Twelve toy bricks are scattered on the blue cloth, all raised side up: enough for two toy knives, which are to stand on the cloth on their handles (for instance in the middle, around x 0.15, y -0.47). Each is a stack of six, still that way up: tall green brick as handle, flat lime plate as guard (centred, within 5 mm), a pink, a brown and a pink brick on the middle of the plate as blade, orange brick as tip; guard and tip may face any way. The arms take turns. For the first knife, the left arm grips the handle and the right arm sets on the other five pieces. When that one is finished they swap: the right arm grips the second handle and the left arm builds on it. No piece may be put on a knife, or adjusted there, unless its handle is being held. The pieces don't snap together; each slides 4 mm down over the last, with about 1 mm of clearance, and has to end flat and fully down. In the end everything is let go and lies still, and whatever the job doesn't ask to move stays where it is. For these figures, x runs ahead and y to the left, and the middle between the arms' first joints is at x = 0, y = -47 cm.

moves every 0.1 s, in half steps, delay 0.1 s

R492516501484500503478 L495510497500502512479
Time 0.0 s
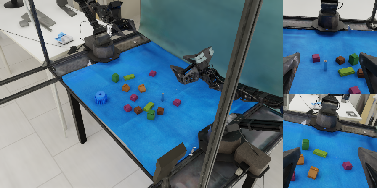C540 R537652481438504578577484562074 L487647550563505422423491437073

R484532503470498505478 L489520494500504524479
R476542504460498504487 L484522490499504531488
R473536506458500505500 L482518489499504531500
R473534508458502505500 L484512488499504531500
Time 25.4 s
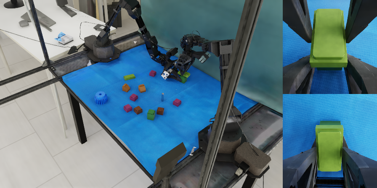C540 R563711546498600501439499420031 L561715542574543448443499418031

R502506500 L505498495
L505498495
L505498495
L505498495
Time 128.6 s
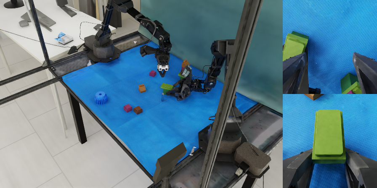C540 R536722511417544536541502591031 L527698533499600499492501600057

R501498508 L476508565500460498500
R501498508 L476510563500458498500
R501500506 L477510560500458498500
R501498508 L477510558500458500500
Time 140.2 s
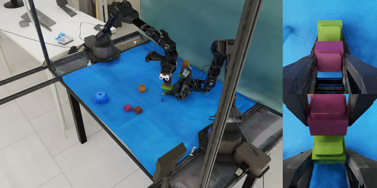C540 R536722511417544536541502591031 L536702517501600498536502593031

R501498508 L498514500
R501498508 L496516503
R501500508 L496518503
R501498508 L496518503
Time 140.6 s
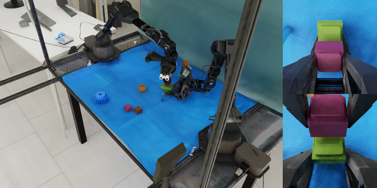C540 R536722511417544536541502591031 L536703517501600497536502593031

R501500508 L498516500
R501500508 L498516502
R501500508 L498516500
R501498508 L496516503
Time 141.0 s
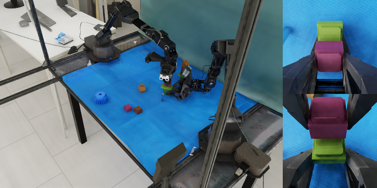C540 R536722511417544536541502591031 L536703517501600497536502593031

R501500508 L496516503
R501498508 L498514502
R501498508 L498514500
R501498508 L498514502
R501498508 L498514500
R501498508 L498512500
R501498508 L498508502
R501498508 L498504500
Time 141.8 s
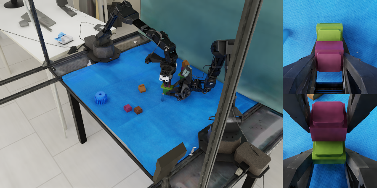C540 R536722511417544536541502591031 L535704517501600498536502593031

R501500508
R501500508
R501498508
R501498508
R501498508 L498508500500500502490
R501498508 L498512500502500502490
R501498508 L500510500
R501498508 L500504500
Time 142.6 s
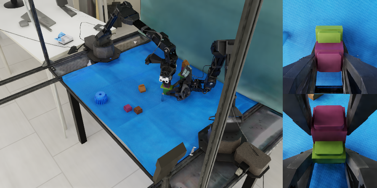C540 R536722511417544536541502591031 L535706517500600498536501593031

R501498508 L500506500
R501498508 L500504500
R501498508 L500506500
R501498508 L500506500
R501498508 L500506500
R501498508
R501498508
R501500508 L502502500500500502518
R501498508 L500500498500500502518
R501500508 L502496498500500500523
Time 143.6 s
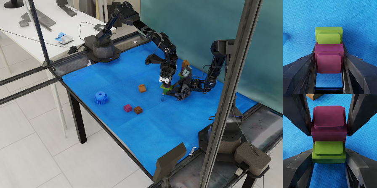C540 R535722512417544536541502591031 L535707517498600500536501593046

R501498506 L506486497498500498512
R501498506 L503468495498500498506
R501498506 L503452495
R501498506 L503438495
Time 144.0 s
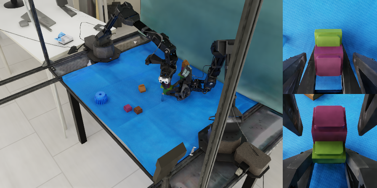C540 R535722512417544536541502591031 L535706518498600501536500593057

R501498506 L503424493
R501498506 L483424472495494495500
R501498506 L464428453493488495500
R503500506 L462444453493490495500
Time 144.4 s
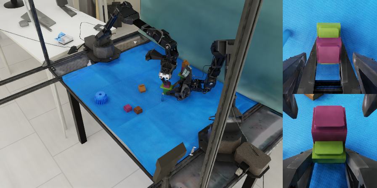C540 R535722512417544536541502591031 L533699516497600501531500595057

R501498506 L448460443495488495500
R503500506 L444472442495480495500
R501498506 L455474448493486495500
R503500506 L453480447493486495500
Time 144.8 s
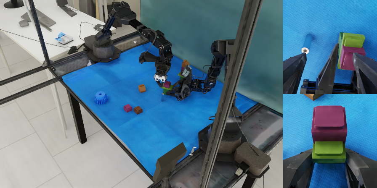C540 R535722512417544536541502591031 L526698509497600501523499597057

R503500506 L448488443495478495500
R501498506 L442494440495474497489
R501498506 L435502437495476497489
R501498506 L438506439495476497493
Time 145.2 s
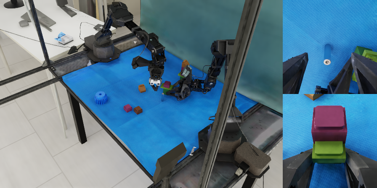C540 R535722512417544536541502591031 L516698500499600500506500600048

R501498506 L444508442496474499500
R501498506 L447508446498474498500
R501498506 L451506447498474498500
R501498506 L452504451496476499500
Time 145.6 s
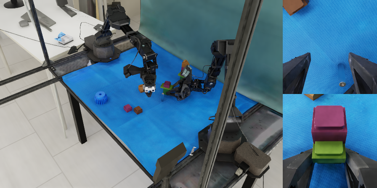C540 R535722512417544536541502591031 L507702491499600500488500599047

R501498506 L454500453496476499500
R501498506 L458502456496474499500
R501498506 L459502458496474499500
R501498506 L463502461495474497500
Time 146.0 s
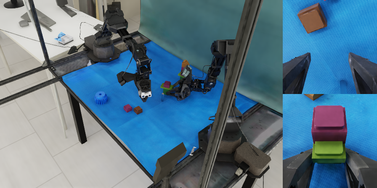C540 R535722512417544536541502591031 L500705485499600501471499596047

R501498506 L466502465496476499500
R501498506 L475496472496484499500
R501498506 L482498477496484499500
R501498506 L484500478495482497500
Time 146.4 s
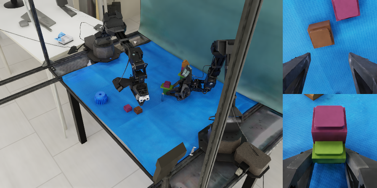C540 R535722512417544536541502591031 L497707482499600501459499591047

R501498506 L485498480495484497500
R501498506 L487500482496484499500
R503500506 L487502484496482499500
R503500506 L492500485496484499500
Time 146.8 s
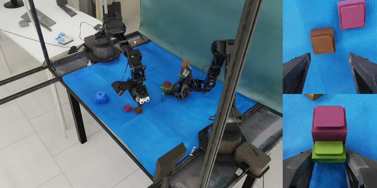C540 R535722512417544536541502591031 L496710480500600501448499586047

R503500506 L492498487496490499500
R503500506 L492502487496494499500
R501498506 L492496487
R503500506 L492494489
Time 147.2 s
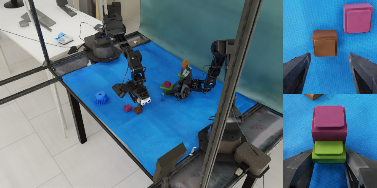C540 R535722512417544536541502591031 L496711480500600500444500583047

R503500506 L491494491
R501498506 L491492491
R503500506 L491490491
R501498506 L491490491
R501498506 L491492493
R501498506 L495490495
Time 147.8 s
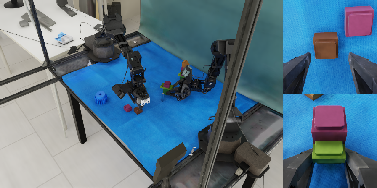C540 R535722512417544536541502591031 L495711479500600500444500583047

R501498506 L498492498
R501498506 L500492498
R501498506 L500492500
R501498506 L500492498
R501498506 L500492498
R501498506 L500492498
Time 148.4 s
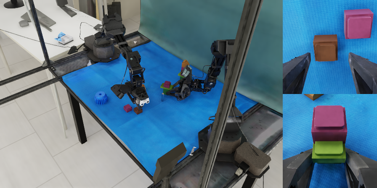C540 R535722512417544536541502591031 L495711479500600500444500583047

R501498506 L500494500
R503500506
R501498506
R503500506
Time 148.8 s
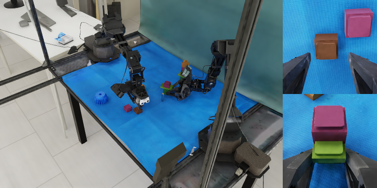C540 R535722512417544536541502591031 L495710478501600499444501583047

R501498506
R501498506 L504512499
R501498506 L508522499500498500500
R501498506 L508520499
R501498506 L508526501
R501498506 L507534503502496502500
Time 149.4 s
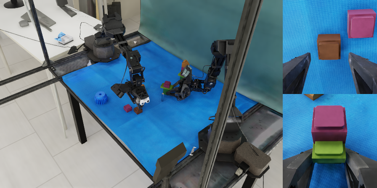C540 R535722512417544536541502591031 L495710477501600497444503583047

R501498506 L507536505504496501500
R501498506 L507540505504496501500
R501498506 L505542507504496501500
R503500506 L507536507
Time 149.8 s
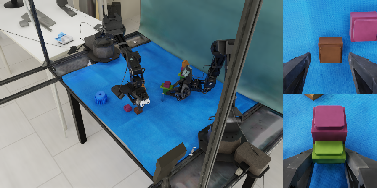C540 R535722512417544536541502591031 L495712477501600497443503582047

R501498506 L505536507
R501498506 L505536507
R501498506 L506534509505498503500
R501498506 L506530509
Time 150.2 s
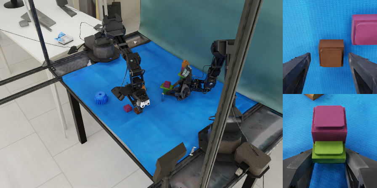C540 R535722512417544536541502591031 L495714477501600497442504582047

R501498506 L503528508
R501498506 L508526509
R503500506 L508524509
R501498506 L508524509
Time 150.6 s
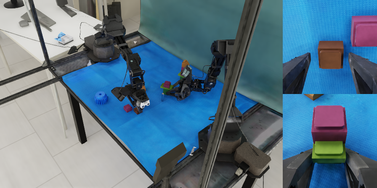C540 R535722512417544536541502591031 L495715477501600497442503582046

R501498506 L507518507
R501498506 L507510505
R501498506 L504504501
R501498506
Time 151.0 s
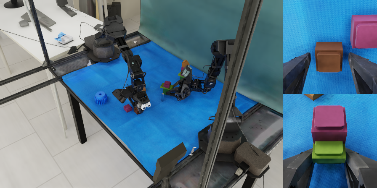C540 R535722512417544536541502591031 L496717478500600499441501581046

R501498506
R501498506
R503500506
R501498506 L500498500500500498470
R501498506 L500498500500500498470
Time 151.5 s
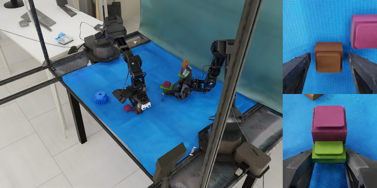C540 R535722512417544536541502591031 L496718478500600499441501581034

R501498506 L500500500500502500482
R501498506 L498500500500500500486
R501498506 L498500500502502500486
R501498506 L498500498500502500486
R501498506
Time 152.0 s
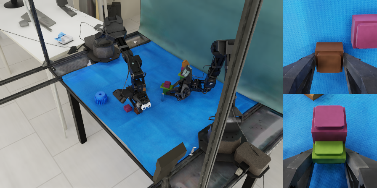C540 R535722512417544536541502591031 L496718478500600499442501581031

R501498506
R501498506
R501498506
R501498506
R501498506
R501498506
R501498506
R501498506 L500478500
R501498506 L502456502500504500490
R501498506 L522428511500516500490
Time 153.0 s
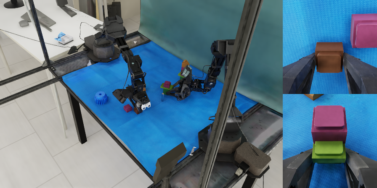C540 R535722512417544536541502591031 L496717478500600500443500582031

R501498506 L544406519498524498490
R501498506 L565398528495526497490
R501498506 L581406536493524497490
R501498506 L581420540496524499490
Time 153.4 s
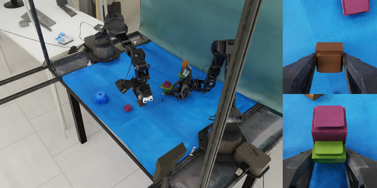C540 R535722512417544536541502591031 L503705483500600500459499591031

R501498506 L577430538496524499490
R501498506 L553446526496516499490
R501498506 L549448527496518499490
R501498506 L553446530496524499490
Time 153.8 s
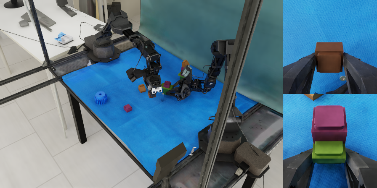C540 R535722512417544536541502591031 L513699489499600500471500596031

R501498506 L559444539496526499490
R501498506 L566446546495524497490
R501498506 L559452549495526497490
R501498506 L550458549495528497490
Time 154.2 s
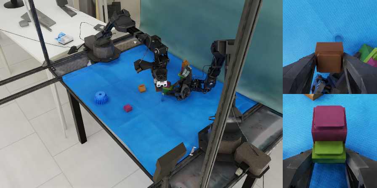C540 R535722512417544536541502591031 L524693496499600499491500600031

R501498506 L537468553498526498490
R501498506 L527482556498526498490
R501498506 L519494556500526500490
R501498506 L513500553500528500490
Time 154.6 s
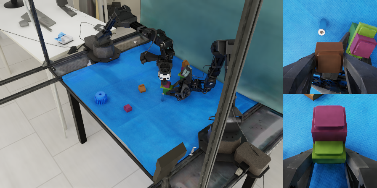C540 R535722512417544536541502591031 L530691505500600498510502600031

R501498506 L510504547500528500490
R501498506 L509506541498526498490
R501498506 L505502530498516498490
R501498506 L506502523498514500490
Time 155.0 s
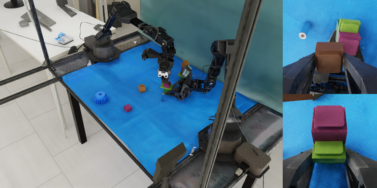C540 R535722512417544536541502591031 L531694512500600498526502596031

R501498506 L505504521500518500490
R501498506 L507502519500516500490
R501498506 L509504517500508500490
R501498506 L508502515
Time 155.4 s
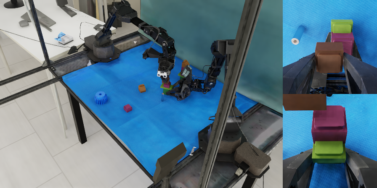C540 R535722512417544536541502591031 L532696514500600498536502593031

R501498506 L506504515500502500490
R501498506 L506506513
R501498506 L508506513
R501498506 L506504511
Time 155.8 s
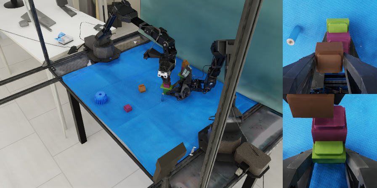C540 R535722512417544536541502591031 L534697515500600498537502593031

R501498506 L502504510
R501498506 L502502510
R501498506 L500502510
R501498506 L500502510
R501498506 L502502510
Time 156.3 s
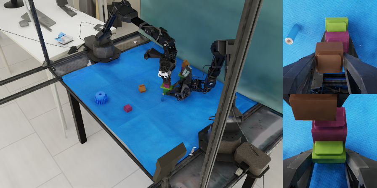C540 R535722512417544536541502591031 L534697515500600498537502593031

R501498506 L501500508
R501498506 L501500506
R501498506
R501498506
